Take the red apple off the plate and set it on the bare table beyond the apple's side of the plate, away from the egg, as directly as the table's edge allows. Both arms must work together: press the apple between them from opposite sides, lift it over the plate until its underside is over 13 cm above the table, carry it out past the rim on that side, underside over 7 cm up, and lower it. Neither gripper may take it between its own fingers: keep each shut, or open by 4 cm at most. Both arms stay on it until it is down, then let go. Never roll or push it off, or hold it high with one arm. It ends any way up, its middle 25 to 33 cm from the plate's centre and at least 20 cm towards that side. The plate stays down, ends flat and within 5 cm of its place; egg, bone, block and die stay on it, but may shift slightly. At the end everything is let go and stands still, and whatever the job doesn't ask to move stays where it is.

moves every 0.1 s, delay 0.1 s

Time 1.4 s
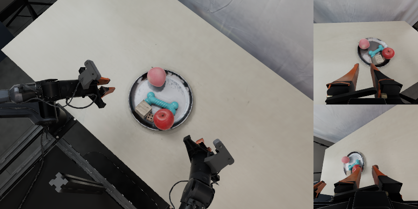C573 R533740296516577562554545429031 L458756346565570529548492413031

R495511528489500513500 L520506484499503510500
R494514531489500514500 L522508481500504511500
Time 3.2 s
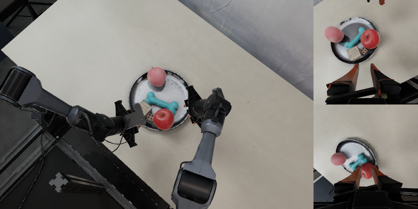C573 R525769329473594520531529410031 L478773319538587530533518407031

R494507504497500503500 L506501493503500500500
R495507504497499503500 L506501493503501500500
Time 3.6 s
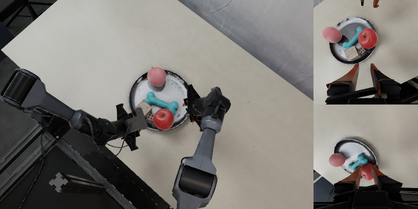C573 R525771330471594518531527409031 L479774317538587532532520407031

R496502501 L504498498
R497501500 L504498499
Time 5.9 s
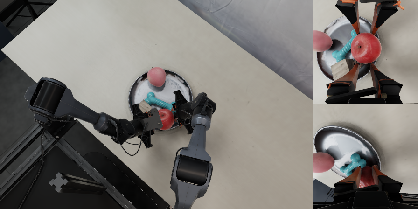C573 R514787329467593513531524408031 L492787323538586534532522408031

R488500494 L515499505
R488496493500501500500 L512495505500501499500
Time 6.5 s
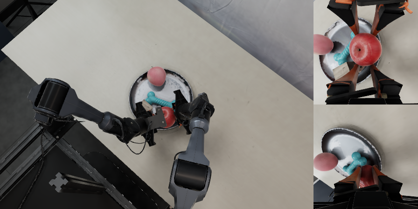C573 R515782330471593521527529408031 L493786325534587537529527408031

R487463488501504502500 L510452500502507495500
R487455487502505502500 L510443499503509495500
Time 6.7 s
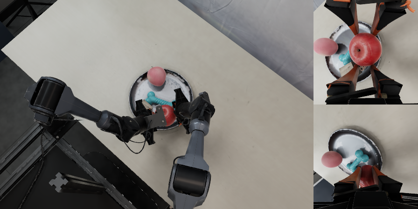C573 R515776330472593524524532408031 L493780326535586538527530408031

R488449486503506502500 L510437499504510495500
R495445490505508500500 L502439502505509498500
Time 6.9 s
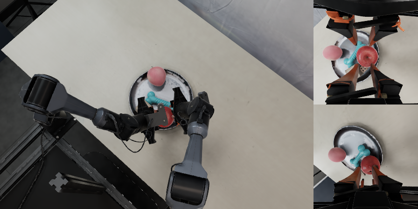C573 R510768328470592526522533408031 L497769325542583536522530407031

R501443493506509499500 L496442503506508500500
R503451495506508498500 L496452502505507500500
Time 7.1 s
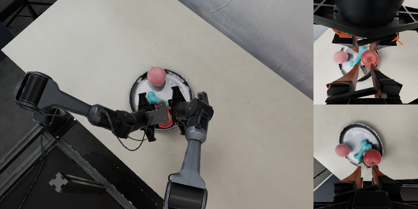C573 R510759327470591530516536408031 L497760325544582538518533407031

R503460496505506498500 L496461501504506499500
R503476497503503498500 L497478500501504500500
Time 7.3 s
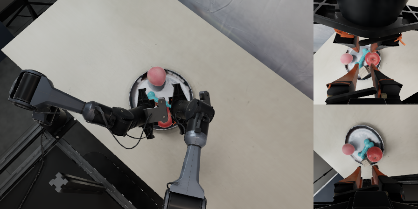C573 R510752327472590534512538408031 L497753326545580539515537408031

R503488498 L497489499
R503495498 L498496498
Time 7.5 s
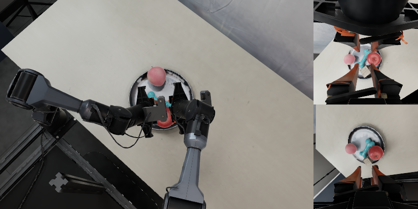C573 R510749327472590534511539408031 L497751326545580539513538408031

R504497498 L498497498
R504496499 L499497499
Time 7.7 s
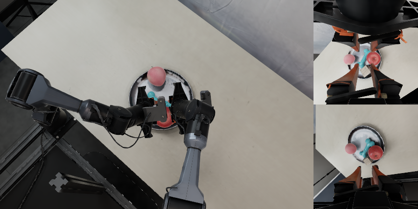C573 R510749326473590535511539409031 L497751326545580539512538408031

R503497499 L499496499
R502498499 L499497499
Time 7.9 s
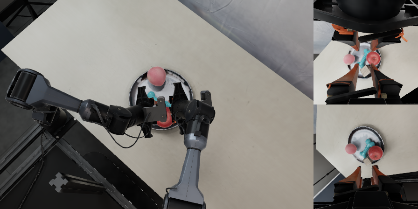C573 R510749326473590535512539409031 L497751326545581538512537408031

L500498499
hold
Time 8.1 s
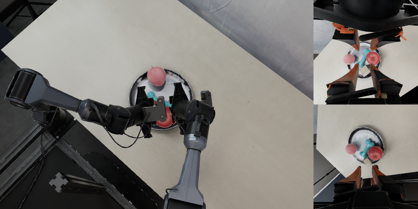C573 R510749326474590535512539409031 L496750326546581538512536408031

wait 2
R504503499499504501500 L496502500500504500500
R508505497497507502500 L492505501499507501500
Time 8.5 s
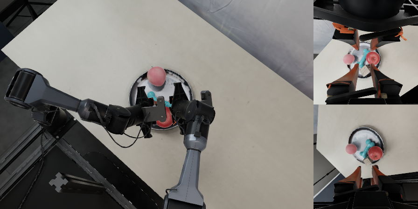C573 R511748326474590535512539409031 L496750325546581537512536408031

R514509494495514504500 L486510503497514503500
R517514490493518505500 L483515505496518504500
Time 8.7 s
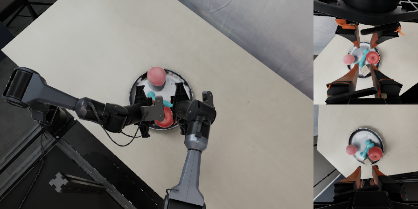C573 R512749326474590535506538408031 L494750326547581534506535407031

R517517487492521506500 L483517507496521505500
R516517487493522507500 L484517508496523505500
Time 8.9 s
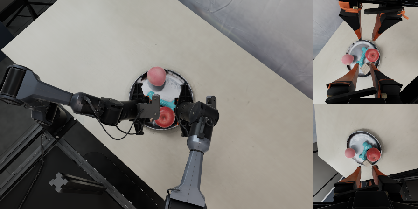C573 R515751323475591533495533406031 L491752328548584526495532405031

R513516487494523507500 L488516509496523505500
R511516488495523507500 L490515510497523505500
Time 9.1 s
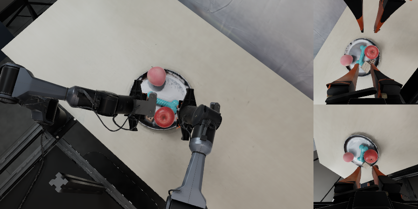C573 R517754320476592532483529406031 L489755330548586518482530406031

R507516488496523508500 L494515511497523505500
R505516488496523508500 L496515512497523506500
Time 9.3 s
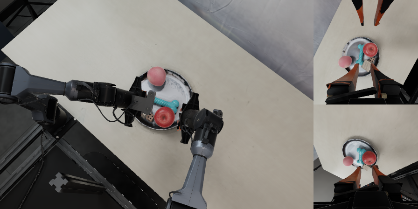C573 R519756318477592532470525408031 L487756332547588510470527409031

R501515488497523509500 L499515513497523506500
R498515489498523510500 L502516513498523507500
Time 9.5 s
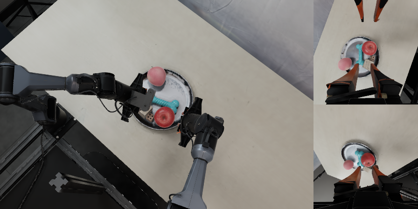C573 R519759314477592533456520413031 L487759334545589501454524414031

R496515489498523510500 L504515512498523507500
R496515490499524510500 L506514512498523507500
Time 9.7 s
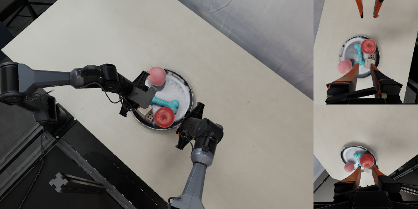C573 R519761313477591534448517417031 L488760336542590496446522419031

R496515490499524510500 L507514511499522508500
R495515491500524510500 L507515511499522508500
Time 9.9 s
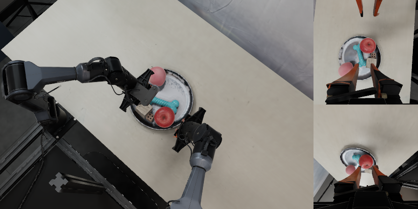C573 R518763310477591535437514424031 L489761338538592490435519427031

R494516491501524510500 L508515511500522508500
R494516490501524510500 L508515511500522508500
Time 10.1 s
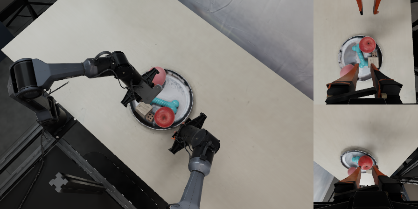C573 R517765308477590538427510432031 L491763340533593486426517435031

R493516490501524511500 L509514510500521508500
R492516491502524511500 L510514509500521508500
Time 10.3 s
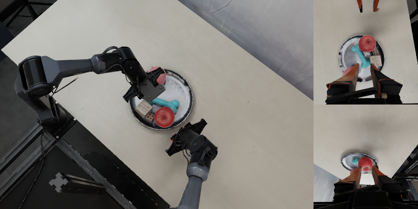C573 R516768306477588541419506441031 L493765343529594483418515445031

R491516491503524510500 L511514508500521509500
R491515492503522509500 L510513507501519508500
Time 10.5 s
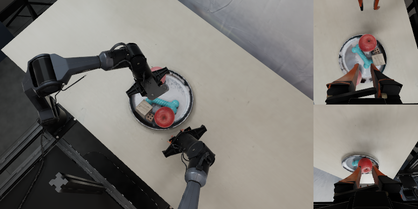C573 R515770304478587545412502453031 L496766344523595480412512455031

R493512494502517507500 L506512505501515507500
R496508497501512505500 L504510505502510504500
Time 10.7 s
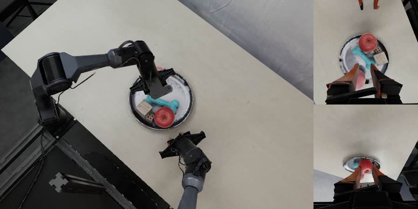C573 R513772303479585548408499461031 L498767345519596479407510463031

R497505499501508503500 L505508504502506502500
R498505499501506502500 L505507504502504501500
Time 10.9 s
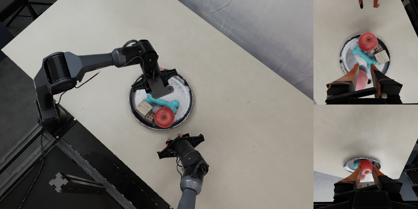C573 R512773303480584550406498465031 L499768346518596479406510467031

R498505498501506502500 L506506504502503500500
R498505498500505502500 L506507505502503500500
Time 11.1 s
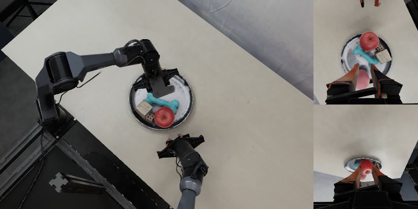C573 R512773303481584550406498467031 L500768346518596480406511468031

R498505498500505502500 L507507505502503500500
R498505498500505502500 L505507504
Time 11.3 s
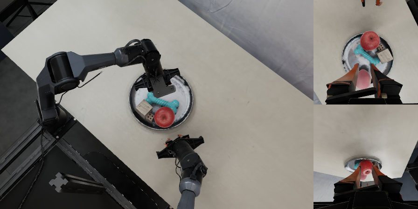C573 R512773302481584551405497468031 L501768347519596480405512470031

R499504499500504501500 L503506502
R499503499500503501500 L501506501
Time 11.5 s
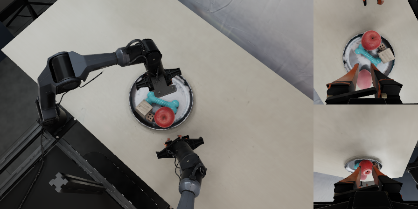C573 R512774302481584551405497470031 L502768347519596481405512470031

R499503499 L500506501
R500503499 L500506501
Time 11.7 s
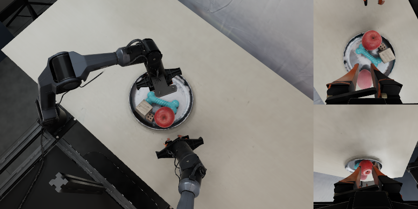C573 R512774302481584552405497470031 L502768347519596481405513470031

R500503499 L499506500
L499505500
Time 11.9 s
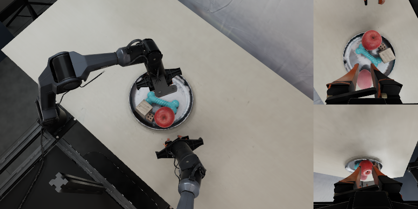C573 R512774302481584552404496472031 L502769347518596481405512470031

L500503500
L499502499
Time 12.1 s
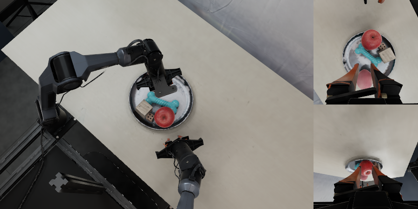C573 R512774302482583552404496472031 L502769348518597481405512471031

hold
hold
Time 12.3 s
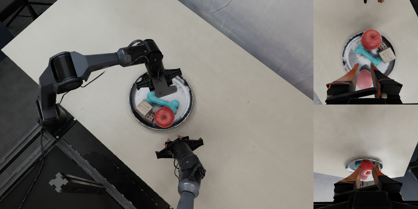C573 R512774302482583552404496472031 L502769347517597481405511471031

hold
R499504503 L497506497
R498508505 L495511494499501502500
R496516511 L493521490499501503500
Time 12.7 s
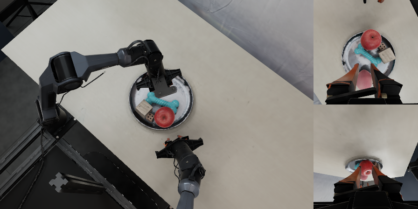C573 R511775303482583552404496473031 L501772346516597480405510471031

R495522515 L493527486498501504500
R494526518 L495533485498501504500
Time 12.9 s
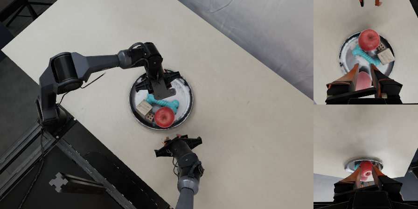C573 R510778305481583552404496473031 L500774345514597480404509472031

R494526520 L498534486498500503500
R496518515 L500525489
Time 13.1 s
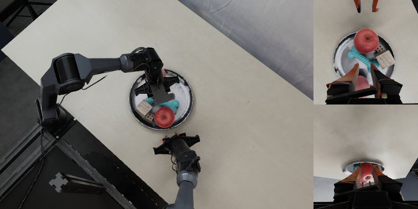C573 R509783307481584551404495473031 L499780343512597480404506473031

R498513515 L502519492
R498510515 L502516493
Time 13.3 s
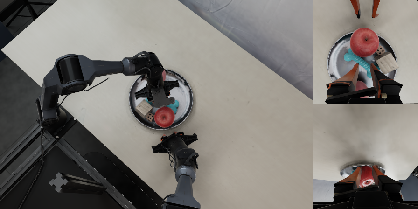C573 R508787309482584551404496473031 L499784341511597480404506473031

R498508516 L503514491
R497505516 L503511489
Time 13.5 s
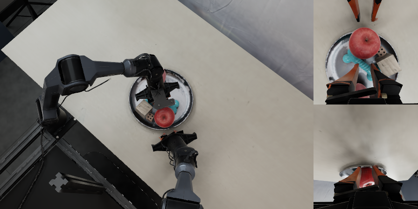C573 R508788310482584551404496473031 L500786341512597480404506473031

R497502517 L503507488
R497499516 L503504488
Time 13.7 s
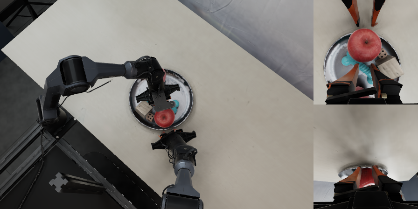C573 R507789312482584551404496473031 L500787339512597480404506474031

R498498514 L502503489
R498498513 L502502489
